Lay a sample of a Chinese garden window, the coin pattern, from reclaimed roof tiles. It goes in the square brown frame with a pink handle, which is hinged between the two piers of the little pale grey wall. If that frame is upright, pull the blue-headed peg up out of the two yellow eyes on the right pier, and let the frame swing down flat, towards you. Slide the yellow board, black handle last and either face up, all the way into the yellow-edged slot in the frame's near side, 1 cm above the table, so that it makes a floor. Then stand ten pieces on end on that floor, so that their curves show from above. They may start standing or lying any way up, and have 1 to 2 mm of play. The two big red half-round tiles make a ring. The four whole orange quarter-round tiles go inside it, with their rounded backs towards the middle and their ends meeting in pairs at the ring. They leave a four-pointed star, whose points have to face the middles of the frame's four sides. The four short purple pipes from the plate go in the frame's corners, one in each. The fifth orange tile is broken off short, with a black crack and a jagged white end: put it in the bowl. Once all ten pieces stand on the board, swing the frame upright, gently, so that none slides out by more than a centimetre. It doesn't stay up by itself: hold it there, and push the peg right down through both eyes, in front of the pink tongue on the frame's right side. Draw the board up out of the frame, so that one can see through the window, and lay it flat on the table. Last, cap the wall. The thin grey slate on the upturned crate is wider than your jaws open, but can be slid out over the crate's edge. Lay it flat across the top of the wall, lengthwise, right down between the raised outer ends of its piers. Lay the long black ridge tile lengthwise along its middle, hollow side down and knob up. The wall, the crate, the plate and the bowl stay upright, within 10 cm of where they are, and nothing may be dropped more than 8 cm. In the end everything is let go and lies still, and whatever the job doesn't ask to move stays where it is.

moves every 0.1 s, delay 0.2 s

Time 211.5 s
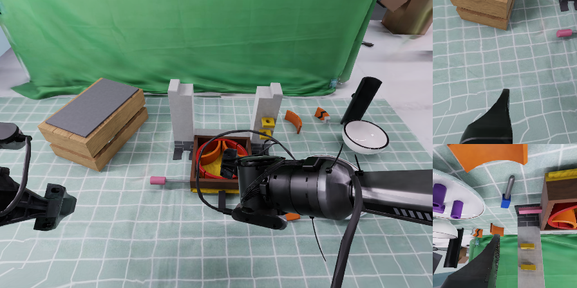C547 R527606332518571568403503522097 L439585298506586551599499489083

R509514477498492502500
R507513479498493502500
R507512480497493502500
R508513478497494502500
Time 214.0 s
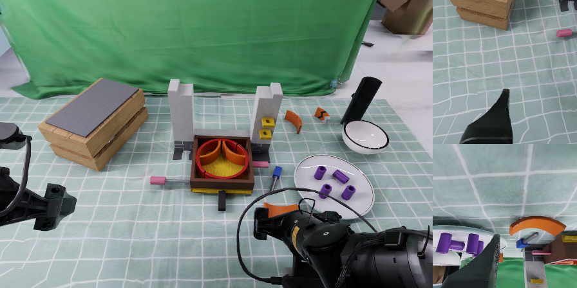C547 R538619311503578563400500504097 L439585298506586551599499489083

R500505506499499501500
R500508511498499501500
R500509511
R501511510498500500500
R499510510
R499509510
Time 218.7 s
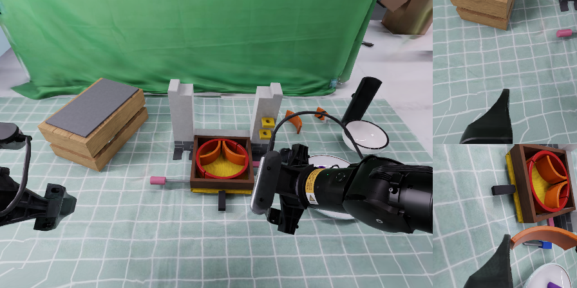C547 R523603321465576555528452584075 L439585298506586551599499489083

R472495540492524534490
R474496538492523534490
R479499532493519528490
R483501527493516523490
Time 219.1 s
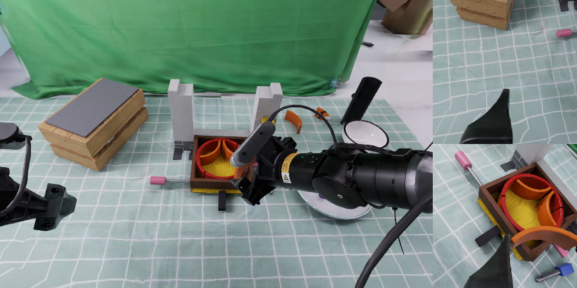C547 R515604334457569558563477574075 L439585298506586551599499489083

R489505518495509514490
R493508512497505507490
R495503507499501503490
R495497505
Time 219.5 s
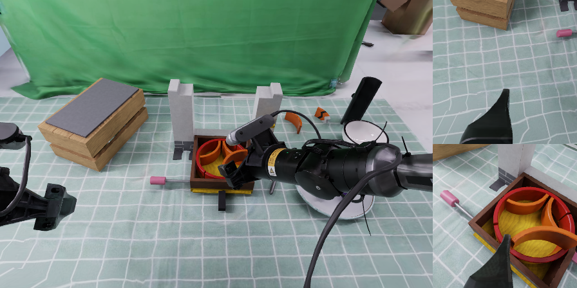C547 R511608341454566559578499562075 L439585298506586551599499489083

R497494504
R497494503
R497494503
R497493503
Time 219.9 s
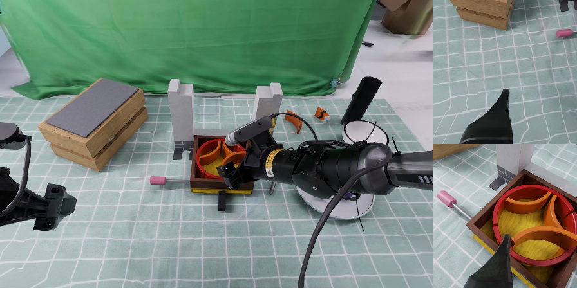C547 R510610342454567559579500562075 L439585298506586551599499489083

R497494503
R498495503
R498496502
R499497501
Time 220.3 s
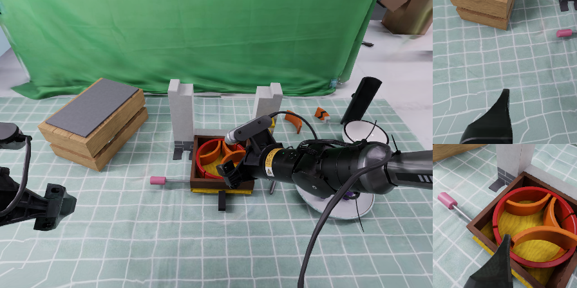C547 R510609342453566559579500562075 L439585298506586551599499489083

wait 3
R500500500
R500500500501501500490
R500501500501502500490
R500501500502502500490
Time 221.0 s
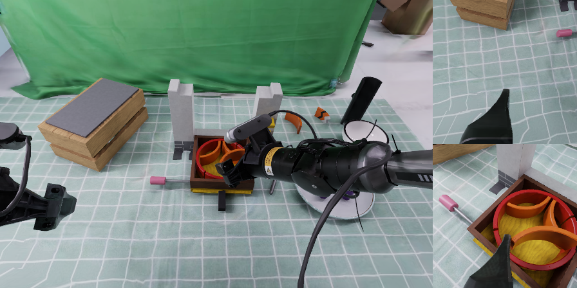C547 R510609343453565559578500562075 L439585298506586551599499489083

R500502499501502500490
R499504498501502499490
R499508497
R500512496
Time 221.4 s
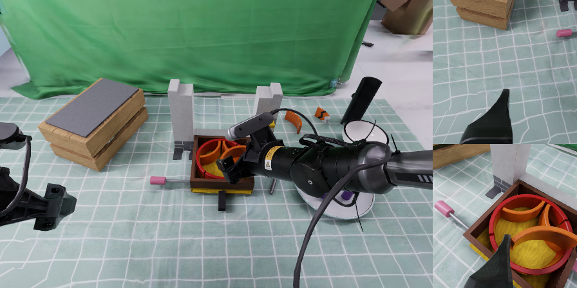C547 R510607344454563563580499560075 L439585298506586551599499489083

R500513496
R500513495
R500511496498498499490
R501510495498497499490
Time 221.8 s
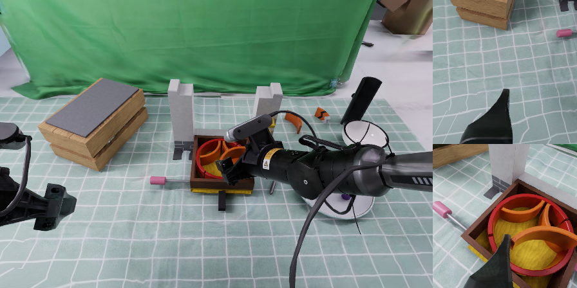C547 R510609344455562564581499559075 L439585298506586551599499489083

R501509495498496499490
R503508496499494499490
R505508496499493499490
R506509496499492499490
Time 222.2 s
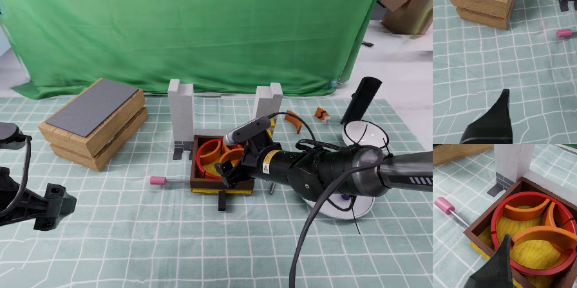C547 R509610344453563562579499562075 L439585298506586551599499489083

R506509495498491499490
R506509495498491499490
R506509495498492499490
R504509496498494498490
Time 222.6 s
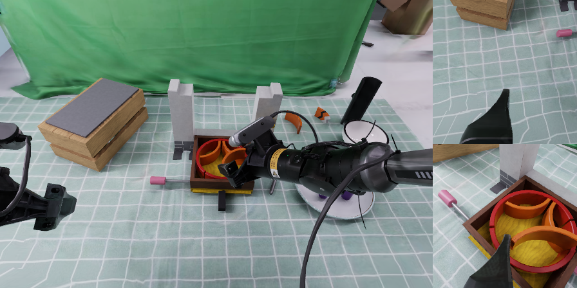C547 R510610344448562559574498567075 L439585298506586551599499489083

R503509497498496498490
R503509498497499498490
R502506499
R502504499
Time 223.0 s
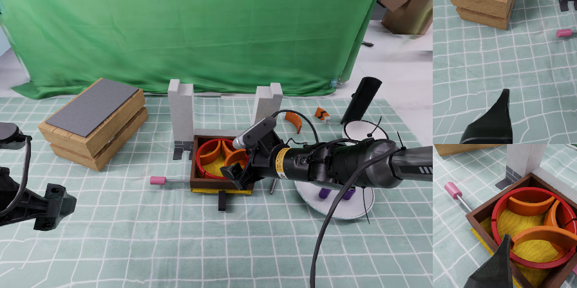C547 R511611343444563554568498573075 L439585298506586551599499489083

R502504500
R502504500
R502503500
R502503500
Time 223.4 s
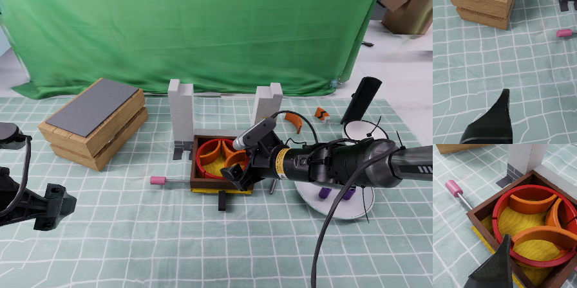C547 R511611342444563553568499574075 L439585298506586551599499489083

R502502500
R502502500
hold
hold
hold
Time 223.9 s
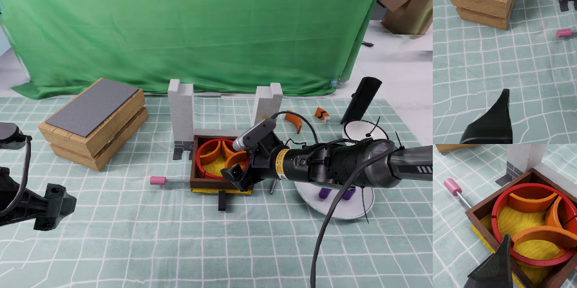C547 R511612342444564553568499573075 L439585298506586551599499489083

hold
R500500500500500500514
R500500500500500500509
R500500500500500500506
hold
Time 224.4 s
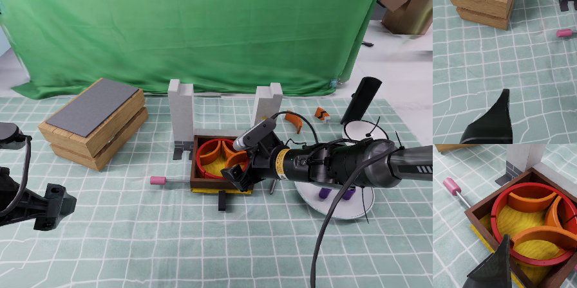C547 R512612343444564553568499573080 L439585298506586551599499489083

hold
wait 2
R503493496
R506486493
R515476492502502499500
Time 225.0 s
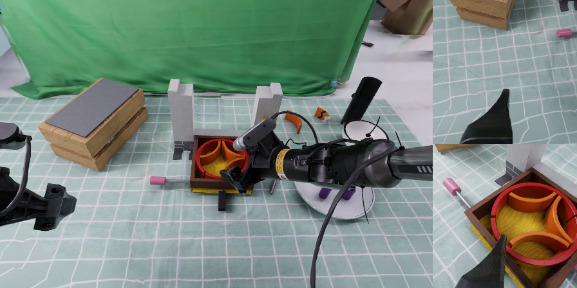C547 R512612343444564553568499573083 L439585298506586551599499489083

R523467494504505499500
R537460496507511497489
R549457498510515496489
R560459503510521494485
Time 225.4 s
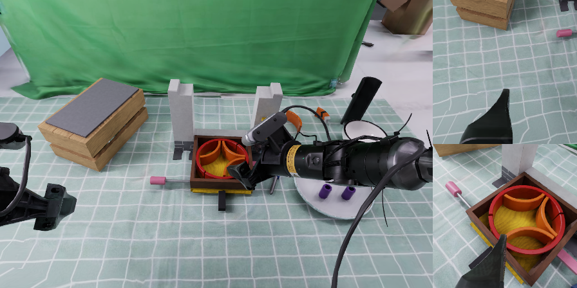C547 R517605341447563556571496571080 L439585298506586551599499489083

R566462508509524492490
R569472519503528491488
R570481528498529490493
R566493536490529490490
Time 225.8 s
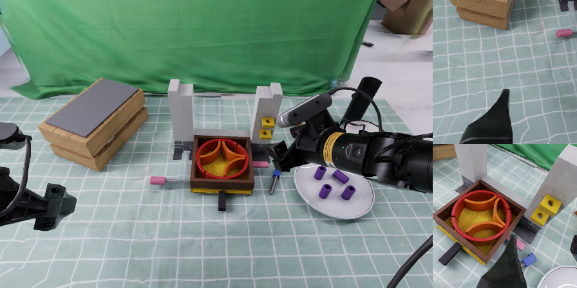C547 R536592344466560573584484552061 L439585298506586551599499489083

R560502540484528492493
R546514539479523495490
R535520536476519498493
R520522534477512502494
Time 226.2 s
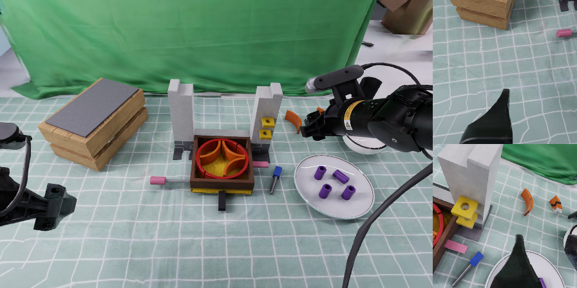C547 R558589357498569572595478524048 L439585298506586551599499489083

R510523533479507505500
R500523534482502507500
R495523535484499507500
R491524536487497508500
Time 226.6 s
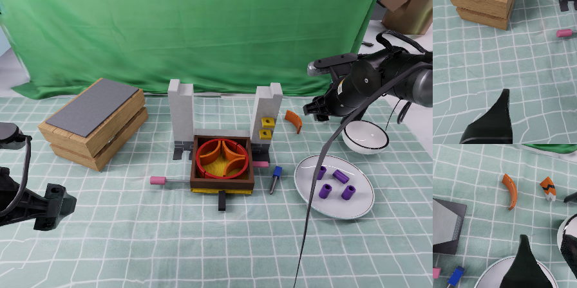C547 R565597370507585552598483514040 L439585298506586551599499489083

R490525536490496508500
R490524531492495507500
R490523526494494507500
R491518518496495505500
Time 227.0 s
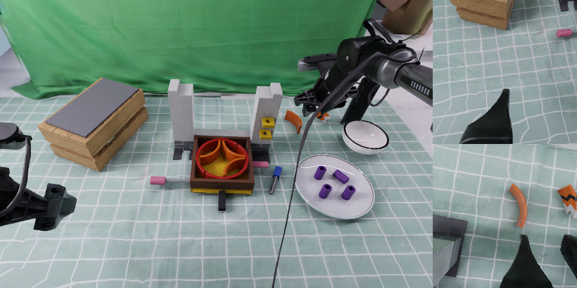C547 R564607383500592540598493517040 L439585298506586551599499489083

R493512513497496504500
R495505507499497503500
R497499503
R497497501
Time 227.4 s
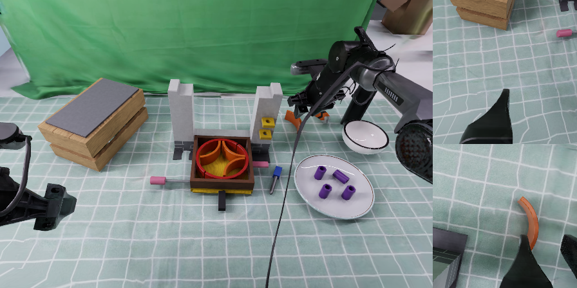C547 R562614389494594534598498521040 L439585298506586551599499489083

R498496501
R497496501
R497496501
R498496501
R499497501
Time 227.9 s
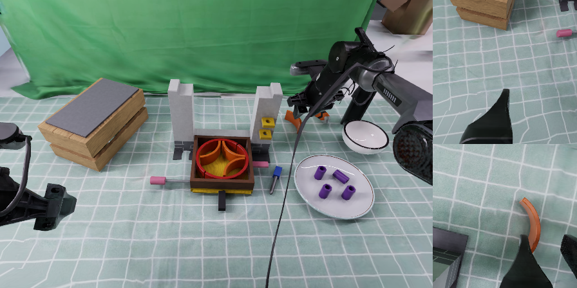C547 R561614389492594534597500522040 L439585298506586551599499489083

R499498501
R500498501
hold
hold
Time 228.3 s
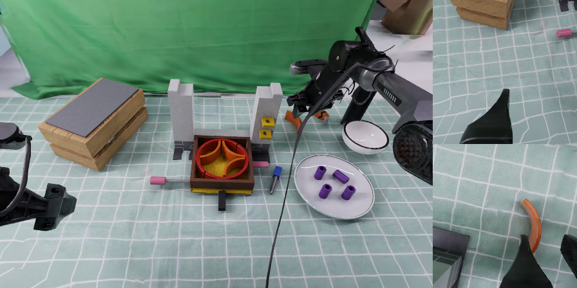C547 R561614389492594534597500523040 L439585298506586551599499489083

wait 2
R500508502500502499500
R499514504
R499516505500503499500
R499517506
R499515506
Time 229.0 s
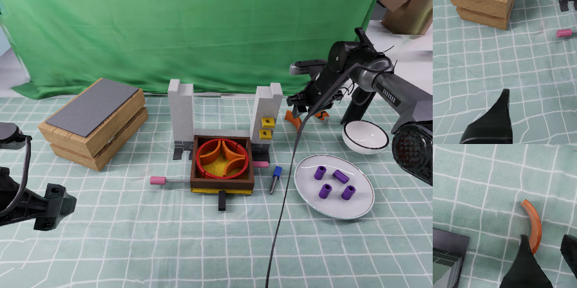C547 R561615389492594534598501522040 L439585298506586551599499489083

R498512506
R498509505
R498508506
R498509506
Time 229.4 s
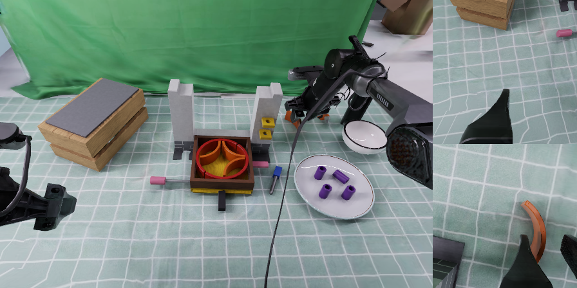C547 R561620390492594533598501521040 L439585298506586551599499489083

R498510506
R498510505
R498507505
R498504504
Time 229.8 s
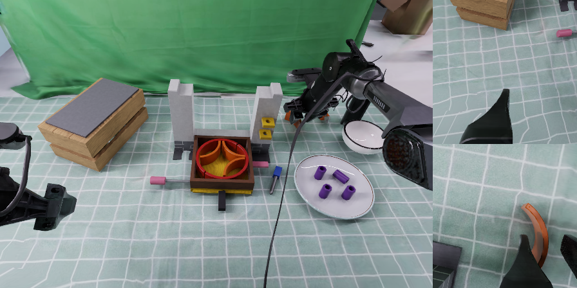C547 R561621391492594533598501520040 L439585298506586551599499489083

R499502503
R499502502
R499502503502501498460
R498502502501501498460
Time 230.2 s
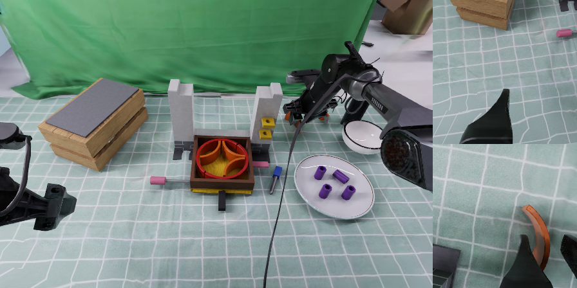C547 R561623392492594533598501520040 L439585298506586551599499489083

R499503501501500499475
R499503500500500499494
R500503500500500500494
R500503499499500500494
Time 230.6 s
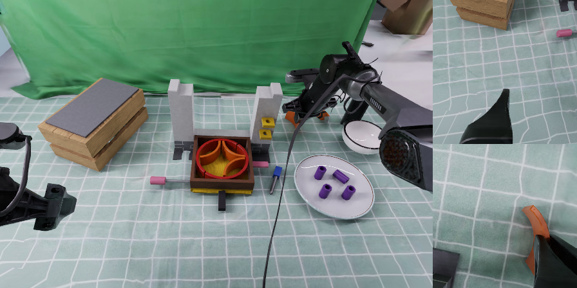C547 R561622393494593535598499520007 L439585298506586551599499489083

R500503499
R500503499
R500502499
R500503499
R500502499
R500502499
R500502499
R500502499
R499502499
R499502499
R500502499
hold
R500502499
R500502499
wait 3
R500488499 L506502503498506500500
R500475499 L512505506495513500500
R499455502504500500494 L524507512493524499500
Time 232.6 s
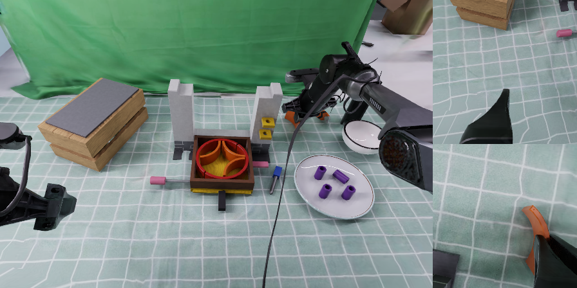C547 R561622393494593535598499520007 L439584298506586551599500489083

R499435507510500501494 L532512516490532498500
R499416512517500502494 L539513521492538495500
R499404513521501503494 L541513524494541492500
R499399510522501503494 L542511529499542489500
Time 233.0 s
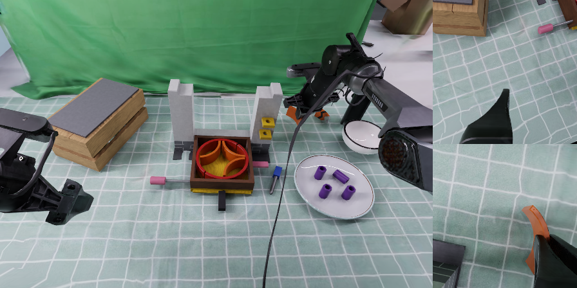C547 R560615392494594534598499520007 L446586302519589542593497464083

R499399506522501503494 L542511532503543487500
R497398501522500503494 L540509537509541484500
R494398495521499503494 L537509540513539482500
R482402488521497503494 L531509540516533482500
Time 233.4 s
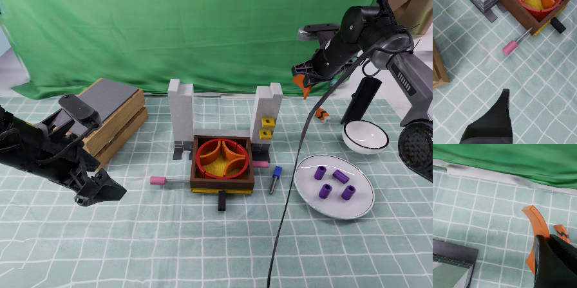C547 R560590395492586551598498520007 L458591313545585526566488426083

R471405481520495504494 L527508540518528482500
R454419474518491504494 L519506531516520485500
R444431470517489504494 L514504523513514489500
R437446465514487505494 L509501511507508493500
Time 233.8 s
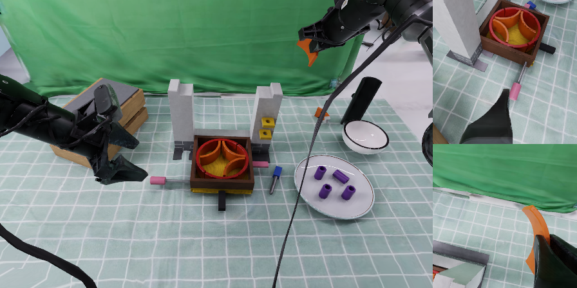C547 R556567393488577563598497522007 L466594326565573520537492407083

R434455462513486505494 L506499503503505495500
R436460457512486505494 L504499499500503497500
R438462453512486506494 L503499497499502497500
R442464448511486507494 L503500497498502498500
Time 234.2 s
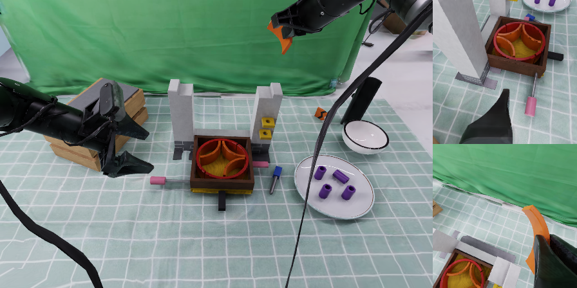C547 R535554382476570568593497536007 L468596333573565521526502404083

R446466445511485507494 L503500496498502498500
R450480444508485506494 L503500497
R452494445506486505494 L502500498
R462519459500489501494
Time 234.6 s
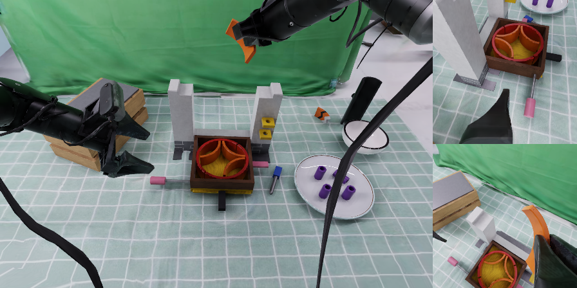C547 R511550362460565565584499554007 L469596332574564520525501403083

R472538472496492498494
R484551487492496495494
R493559497491499493494
R498564500489500492494
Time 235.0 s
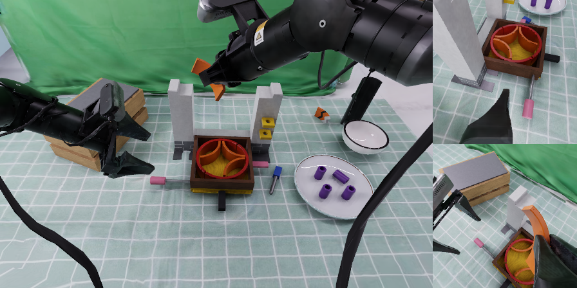C547 R498563347454570555576500565007 L469596332574564519525500403083

R501566499489500492494
R503558498490500493494
R503551497492500493494
R502536499495500496494
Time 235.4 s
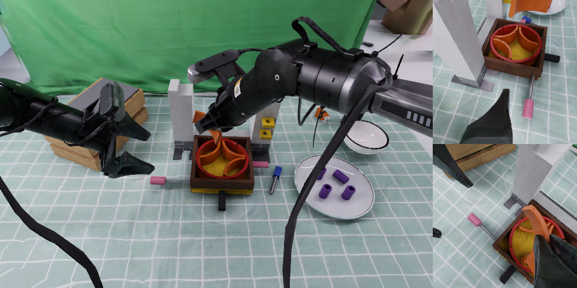C547 R499589345464583542576501565007 L469596332574564519525500403083

R501525500498500498494
R499515503
R498511504503500502494
R497502506504500503494
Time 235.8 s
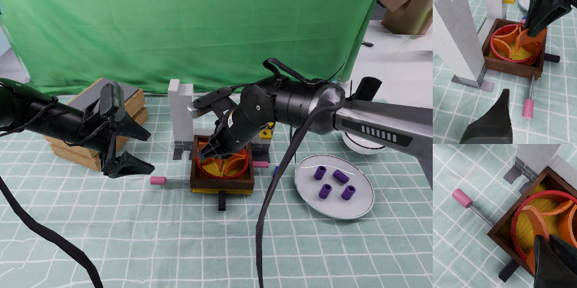C547 R501605343471590533576501565007 L469596332574564519525500403083

R497494506504500503494
R497493505504500503494
R498493504503500502494
R498492503503500502494
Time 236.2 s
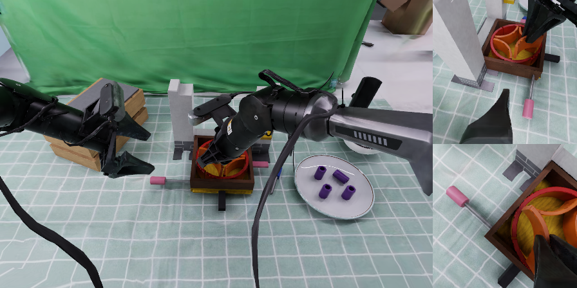C547 R501610343471590533576501565007 L469596332574564519525500403083

R498492503502500502494
R498492503
R499493503
R499493502
R499493502
R499494502
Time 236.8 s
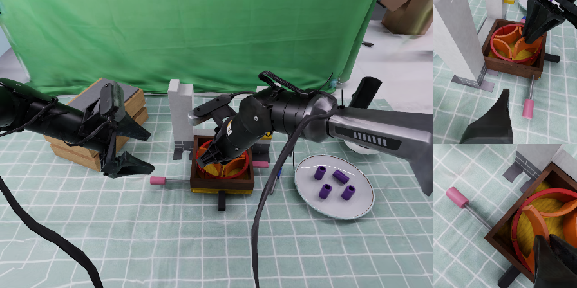C547 R500610343470589534576501565007 L469596332574564519525500403083

R500495501
R500497501
R500498501
hold
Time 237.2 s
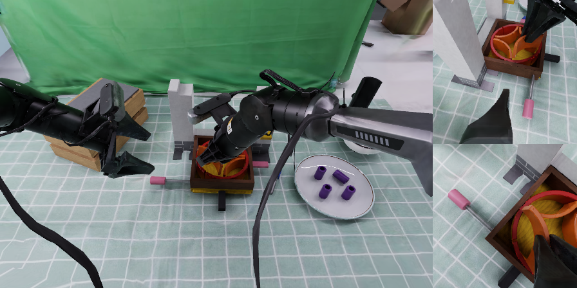C547 R500609344469589534576501565007 L469596332574564519525500403083

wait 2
R500502501502499499494
R499505502504497498494
R500506502505496497494
R501507500505495497494
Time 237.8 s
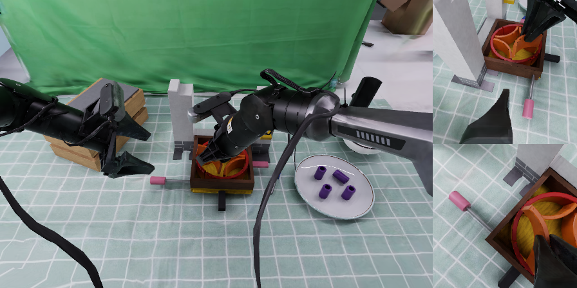C547 R500608344469588535576501565007 L469596332574564519525500403083

R503507498504495497494
R503505497502495497494
R503503497501495498494
R504502496501495498494
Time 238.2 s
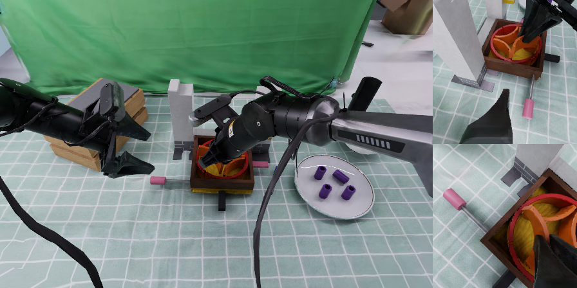C547 R500610345469587538574497568007 L469596332574564519525500403083

R505502496501496499494
R505503497500497499494
R504503498
R503503498
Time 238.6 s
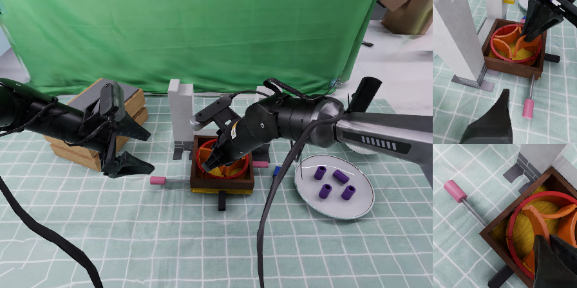C547 R501610344468587538570495571007 L469596332574564519525500403083

R502503498
R502503498
R502504498
R501505498499499499494
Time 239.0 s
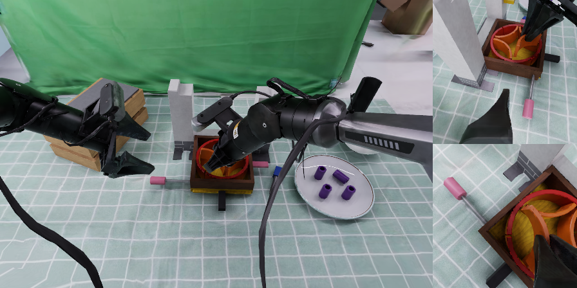C547 R502610344468587538569494572007 L469596332574564519525500403083

R501506499
R500507500498499498494
R500508500497501498494
R500510500497502497494
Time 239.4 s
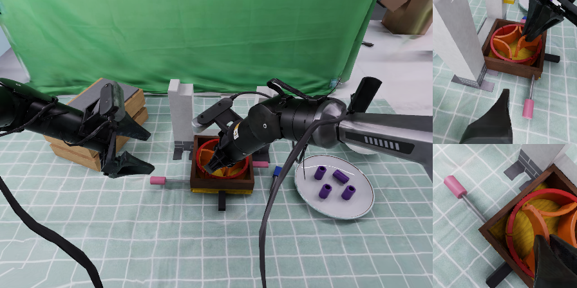C547 R502610343467587537568494573007 L469596332574564519525500403083

R499513499496504496494
R498514499495505496494
R498515498495506496494
R497515497494506496494
